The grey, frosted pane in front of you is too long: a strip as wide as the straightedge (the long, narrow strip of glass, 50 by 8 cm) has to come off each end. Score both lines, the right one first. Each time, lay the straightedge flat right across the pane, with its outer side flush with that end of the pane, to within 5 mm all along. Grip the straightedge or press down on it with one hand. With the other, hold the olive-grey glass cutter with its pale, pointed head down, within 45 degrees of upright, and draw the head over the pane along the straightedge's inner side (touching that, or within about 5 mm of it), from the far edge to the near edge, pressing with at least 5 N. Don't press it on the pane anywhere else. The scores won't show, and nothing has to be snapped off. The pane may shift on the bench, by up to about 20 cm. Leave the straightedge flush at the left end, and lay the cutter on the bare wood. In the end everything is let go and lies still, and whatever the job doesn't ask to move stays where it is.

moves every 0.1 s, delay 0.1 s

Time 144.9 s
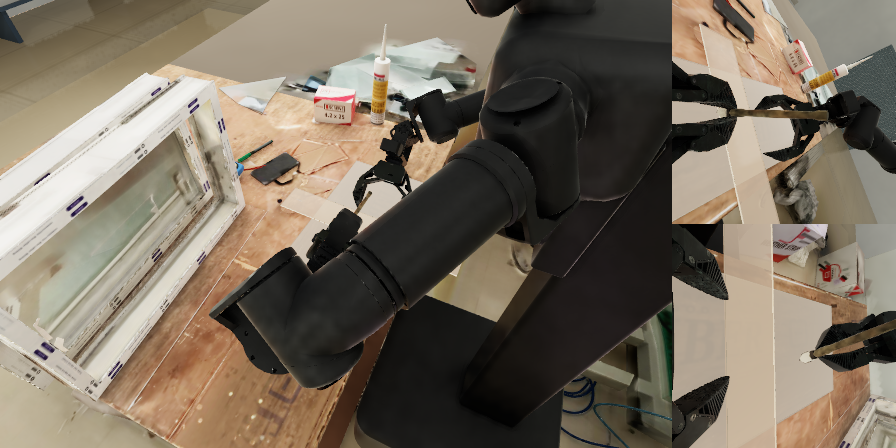C548 R524697425465565432411500546095e625620480 L508677408529540587583534457010e493589296

R493500488 L485501491
R493500488 L485501491
R495500491 L489501493
R495500491 L489502493
R494500490 L488501493
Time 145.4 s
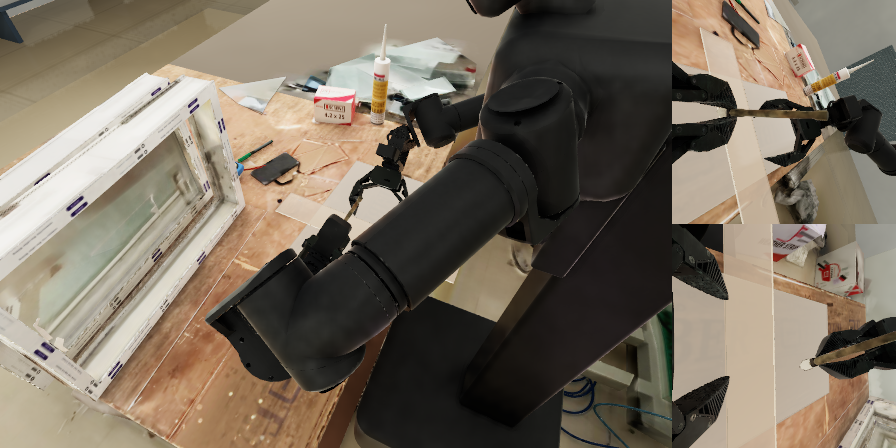C548 R521697419465565432411500546095e623623477 L503677404529540587583534457010e494589295

R493500488 L485502491
R493500488 L486501491
R495500492 L490501493
R495500492 L489501493
R494500491 L488501492
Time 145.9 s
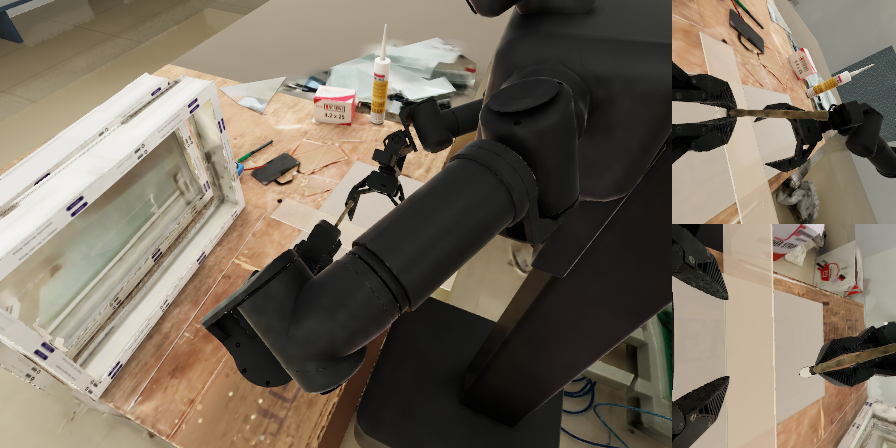C548 R518697414465565432411500546095e621625475 L498677400529540587584534457010e494588295

R493500488 L485502491
R493500488 L486502491
R495500492 L490502494
R495500492 L491502494
R493500491 L490502492
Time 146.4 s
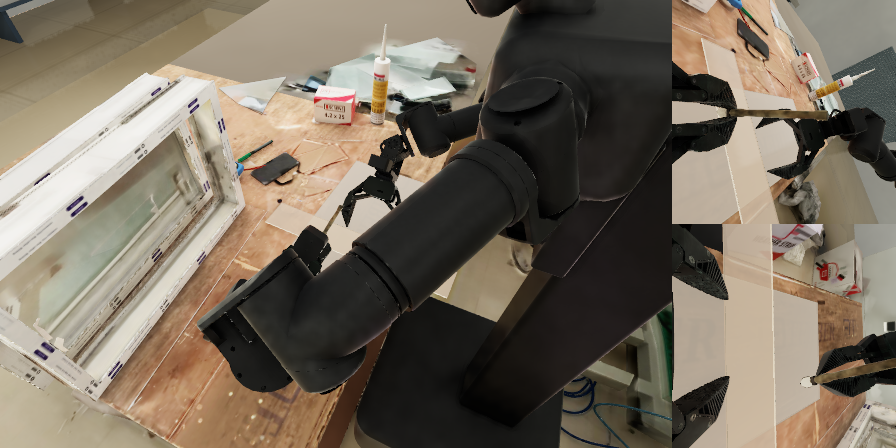C548 R516697409465565432411500546095e618628472 L492677397529540587584534457010e494588295

R492500488 L487502491
R492500488 L488502491
R495500492 L492502494
R495500492 L492503494
R494500491 L490502493
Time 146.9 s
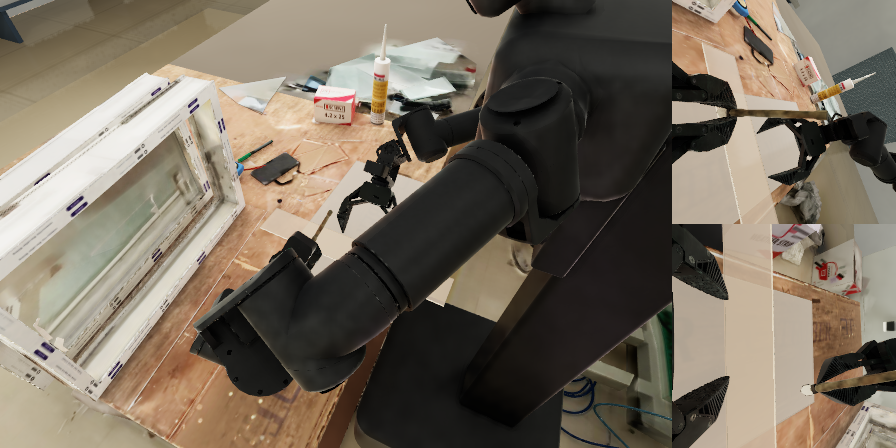C548 R513697404465565432411500546095e615630469 L487676393529540587584534457010e494589295

R492500489 L487502491
R492500489 L488503491
R494500493 L492503494
R495500492 L492503494
R493500490 L491502493
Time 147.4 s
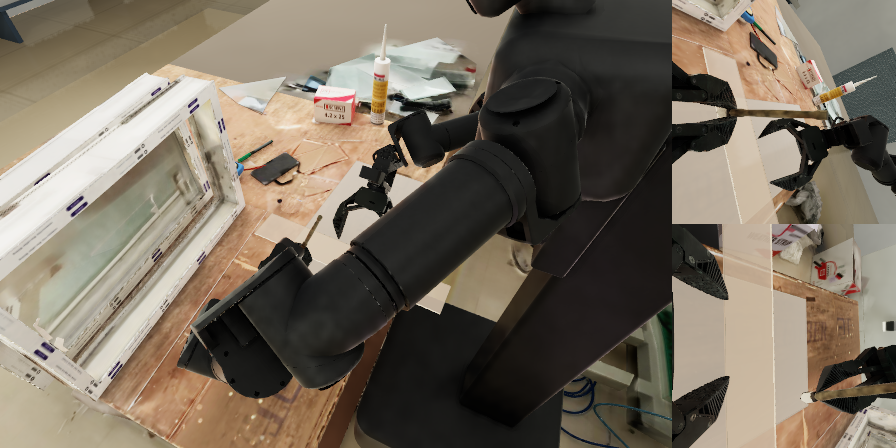C548 R510696399465565432411500546095e612632466 L481676389529540587584534457010e493590296

R492500488 L488502491
R492500488 L488502491
R495500493 L492503494
R495500493 L494503495
R494501492 L493502494
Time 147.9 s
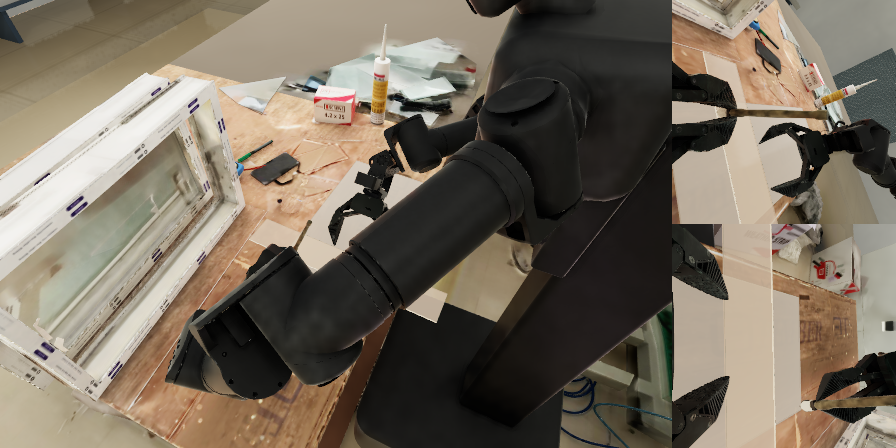C548 R508696393465565432411500546095e609633463 L476676386529540587583534457010e493592298

R494501490 L491502493
R494501491 L492503494
R495500493 L493503495
R496500496 L495502497
R496500496 L497502497
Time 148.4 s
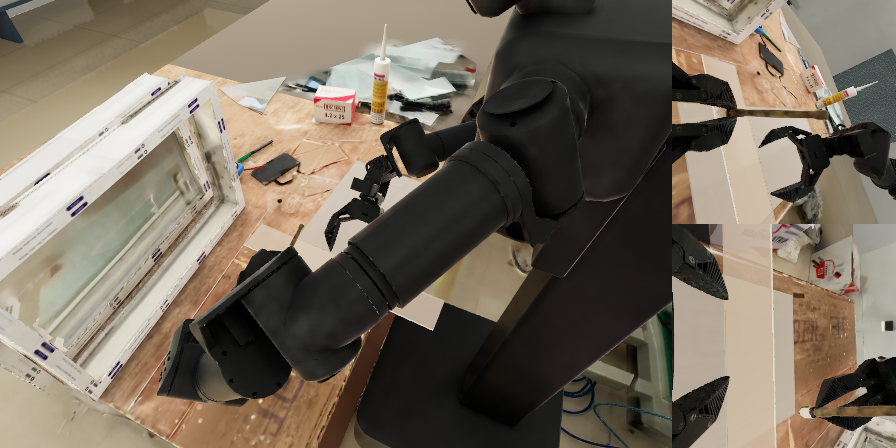C548 R505696389465565432411500546095e606634460 L472676383529540587584534457010e493593299

R496501495 L497502497
R496501495 L496502497
R496501496 L497502497
R496501497 L497502498
R497501497 L498502498
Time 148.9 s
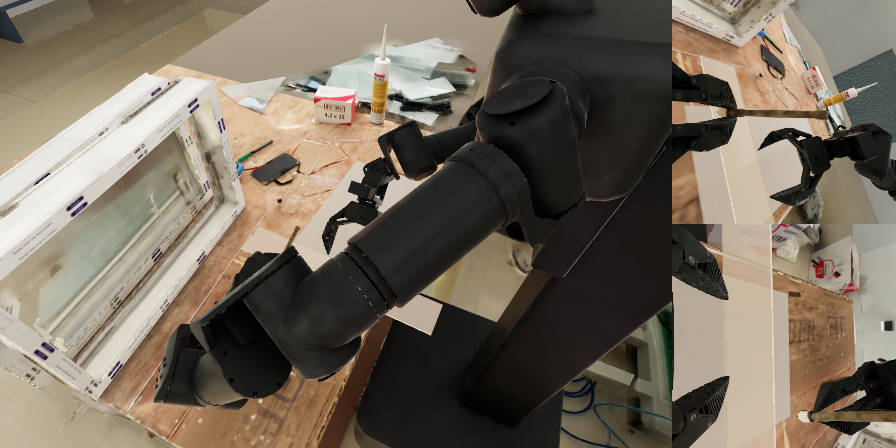C548 R504696386465564432411500546095e605635459 L471676382529540587584534457010e493594300

R497501497 L498502498
R497501498 L498502498
R498501498 L498502498
R498501499 L499502499
R498501498 L498502498
